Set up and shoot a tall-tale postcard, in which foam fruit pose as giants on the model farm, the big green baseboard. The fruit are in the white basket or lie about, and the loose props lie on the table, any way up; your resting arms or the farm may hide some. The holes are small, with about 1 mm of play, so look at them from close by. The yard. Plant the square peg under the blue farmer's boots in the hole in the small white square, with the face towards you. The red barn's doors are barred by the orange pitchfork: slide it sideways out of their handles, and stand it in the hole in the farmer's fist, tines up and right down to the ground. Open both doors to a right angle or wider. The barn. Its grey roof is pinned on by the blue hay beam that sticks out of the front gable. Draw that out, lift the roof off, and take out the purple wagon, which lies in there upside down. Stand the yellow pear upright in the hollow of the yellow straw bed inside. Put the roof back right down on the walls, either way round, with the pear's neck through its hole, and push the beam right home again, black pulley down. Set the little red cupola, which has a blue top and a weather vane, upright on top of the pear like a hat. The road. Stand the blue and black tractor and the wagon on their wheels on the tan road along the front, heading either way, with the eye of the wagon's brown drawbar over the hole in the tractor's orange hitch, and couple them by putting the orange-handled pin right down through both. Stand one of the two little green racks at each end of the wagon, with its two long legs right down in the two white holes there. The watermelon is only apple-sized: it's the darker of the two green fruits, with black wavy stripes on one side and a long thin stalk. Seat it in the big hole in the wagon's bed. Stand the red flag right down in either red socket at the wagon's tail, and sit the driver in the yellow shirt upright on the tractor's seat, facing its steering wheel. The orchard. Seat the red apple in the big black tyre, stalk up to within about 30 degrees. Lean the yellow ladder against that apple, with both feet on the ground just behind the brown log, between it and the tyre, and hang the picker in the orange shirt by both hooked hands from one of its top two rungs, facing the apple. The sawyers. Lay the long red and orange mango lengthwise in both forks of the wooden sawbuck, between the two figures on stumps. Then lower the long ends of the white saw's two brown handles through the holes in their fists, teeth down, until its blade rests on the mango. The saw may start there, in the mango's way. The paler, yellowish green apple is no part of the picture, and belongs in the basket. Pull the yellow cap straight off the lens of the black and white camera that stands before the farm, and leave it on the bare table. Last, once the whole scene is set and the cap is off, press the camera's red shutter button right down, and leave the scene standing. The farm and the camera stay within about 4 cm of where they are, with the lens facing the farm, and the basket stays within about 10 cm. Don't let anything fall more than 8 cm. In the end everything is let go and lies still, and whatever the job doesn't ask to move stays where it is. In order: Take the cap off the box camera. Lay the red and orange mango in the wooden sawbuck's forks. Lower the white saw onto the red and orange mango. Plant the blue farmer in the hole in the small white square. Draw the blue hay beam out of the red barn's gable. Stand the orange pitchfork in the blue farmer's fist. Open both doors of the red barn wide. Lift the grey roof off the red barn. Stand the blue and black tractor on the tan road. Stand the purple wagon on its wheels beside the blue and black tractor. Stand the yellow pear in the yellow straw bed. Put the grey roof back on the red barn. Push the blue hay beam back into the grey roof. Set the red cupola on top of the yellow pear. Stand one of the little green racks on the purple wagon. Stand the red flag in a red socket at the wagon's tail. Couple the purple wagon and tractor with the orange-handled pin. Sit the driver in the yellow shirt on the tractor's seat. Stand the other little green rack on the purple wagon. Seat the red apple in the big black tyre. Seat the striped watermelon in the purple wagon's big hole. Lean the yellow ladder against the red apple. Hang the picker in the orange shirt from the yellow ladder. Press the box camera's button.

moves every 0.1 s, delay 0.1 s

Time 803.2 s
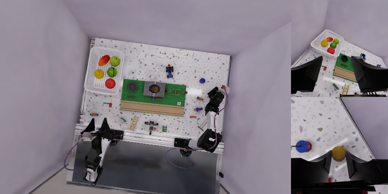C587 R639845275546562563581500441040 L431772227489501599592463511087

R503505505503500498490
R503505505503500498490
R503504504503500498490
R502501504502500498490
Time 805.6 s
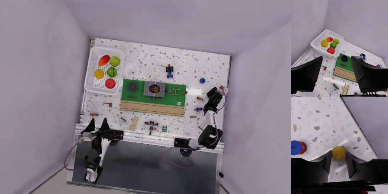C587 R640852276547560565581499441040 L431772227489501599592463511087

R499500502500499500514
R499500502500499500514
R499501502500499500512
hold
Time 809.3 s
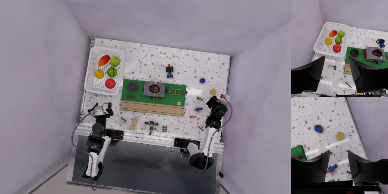C587 R627819257532562571592499460052 L437774254494534594600503505073

R452466444492473503500 L505501578491523525500
R450468443493473503500 L501506578492523523500
R453473447495476503500 L496514576494523520500
R455478453496478503500 L494522574494523517500
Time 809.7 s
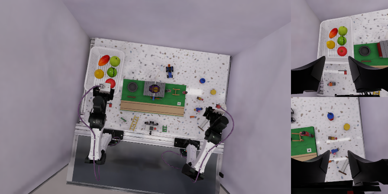C587 R615807241516565574598498480052 L437783279500553585596524485071

R462485462497481503500 L491523569496523514500
R467490469497484503500 L488524569498523513500
R475492478498487503500 L486531566498523511500
R480492484499489502500 L485537563498523510500
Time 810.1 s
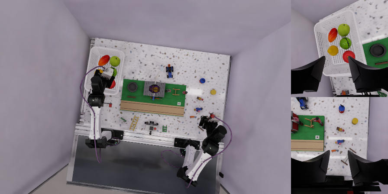C587 R605802229505566575600499494052 L432798300508565575588531464071

R486492490500491501500 L483541558499523508500
R490492493500493501500 L482544555500523506500
R493492497501494500500 L481544548501522505500
R496492500501495500500 L481543544502520504500
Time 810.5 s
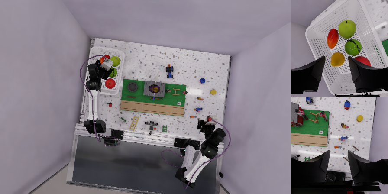C587 R601802224500568574600501499052 L425819315516573566579531446071

R498492502502496500500 L487534537504518503500
R499492503502496500500 L492525532505515502500
R499491504502496500500 L499512528506512501500
R499491504502496500500 L503503526507509500500
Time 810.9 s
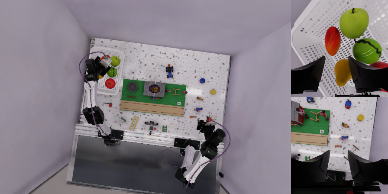C587 R600802224499568574600501500052 L419836323523577560571529436071

R499492504502497500500 L504496522508507500500
R499496503 L504495518507505500500
L504492515506504500500
L504491512505504500500
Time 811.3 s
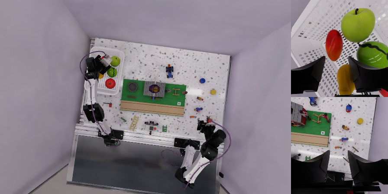C587 R600799224498565576600500503052 L419839327524575561568531434071

L503491510504504499500
L503490510504504499500
L503489510504504499500
L504490509504504500500
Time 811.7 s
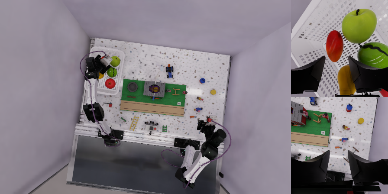C587 R600799225497566575600501504052 L419839328525575562568532434071

L504492506503503500500
L503496502
L501498501
L500498501
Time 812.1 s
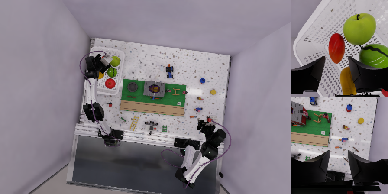C587 R600799225497566575600501504052 L419837330526573563566533433071

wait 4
L500504504500501500500
L501509508500504500500
L502511509500504500500
L502514506499503500500
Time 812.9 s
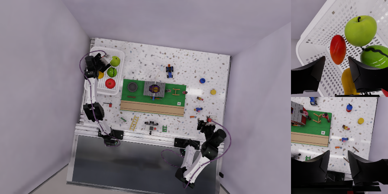C587 R600799225497566575600501504052 L419837332528572563565535432071

L503513502
L502509503
L501507504
L502508505
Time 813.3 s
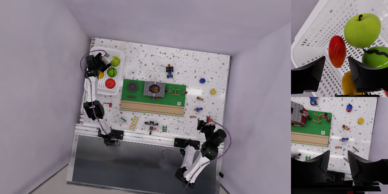C587 R600799225497566575600501504052 L419841333528573562564534431071

L503510506
L503512507
L503512507
L504510506
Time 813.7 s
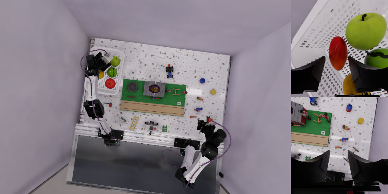C587 R600799225497566575600500503052 L419843334528573562564534431071

L505509505
L505508505
L505508506
L506507504
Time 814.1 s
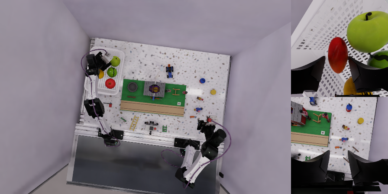C587 R600799225497566575600500503052 L419845336528573562564534431071

L506506503
L506504501
L506503501
L506503501
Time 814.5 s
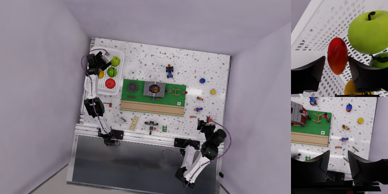C587 R600799225497566575600500503052 L419846336528573563564534431071

L506503500
L506503500
L504502500
L501502500
L499502499
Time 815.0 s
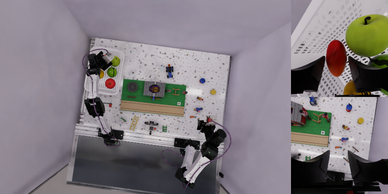C587 R600799225497566575600500503052 L421846337529573562563534430071

L498501499
L498500499
L498500499
L498500499
L498500499
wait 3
L498500500500499500479
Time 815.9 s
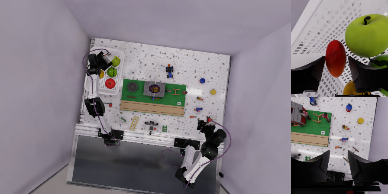C587 R600799225497566575600500503052 L421847337529573562563534430071

L498500500500499500479
L498500500500499500486
L498500500500500500494
L499500500500500500494
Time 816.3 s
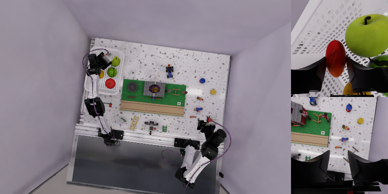C587 R600799225497566575600500503052 L421847337529573562564534431056

L499500500500500500494
L501488500500500500504
L500476500
L500463500
L500452499
L501449496
L501448492
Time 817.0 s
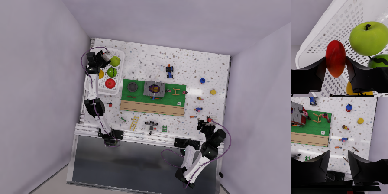C587 R600799225497566575600500503052 L420839339529572563563535431056

L501449490
L501449489
L502458488
L502468487497500499500
